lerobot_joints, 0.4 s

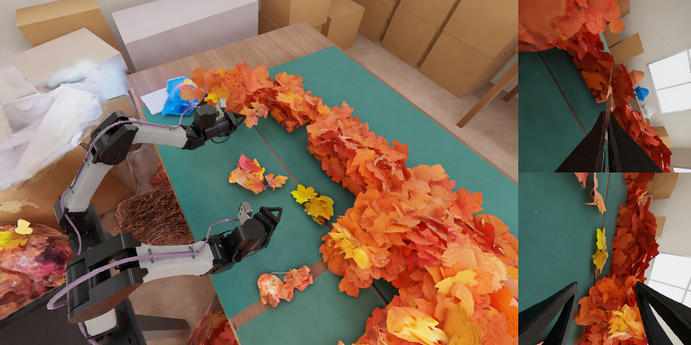R joints -9 114 60 25 -18 -101, 528 -201 122, 87 18 -45, 43 12 89, 70. L joints 2 142 99 30 -3 -64, 682 212 136, 97 10 -23, 25 -42 87, 2. Camera 323 -406 838, 31 44 -84, 81 -58 0
{"right_j1.pos": -8.7, "right_j2.pos": 113.8, "right_j3.pos": 60.2, "right_j4.pos": 25.5, "right_j5.pos": -18.3, "right_j6.pos": -101.1, "right_grip.pos": 78, "left_j1.pos": 2.4, "left_j2.pos": 142.2, "left_j3.pos": 98.8, "left_j4.pos": 30.0, "left_j5.pos": -3.5, "left_j6.pos": -64.4, "left_grip.pos": 2}

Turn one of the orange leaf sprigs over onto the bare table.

{"right_j1.pos": -2.6, "right_j2.pos": 111.0, "right_j3.pos": 56.2, "right_j4.pos": 26.4, "right_j5.pos": -13.4, "right_j6.pos": -96.0, "right_grip.pos": 67, "left_j1.pos": 2.4, "left_j2.pos": 142.1, "left_j3.pos": 98.8, "left_j4.pos": 29.9, "left_j5.pos": -3.6, "left_j6.pos": -43.9, "left_grip.pos": 0}
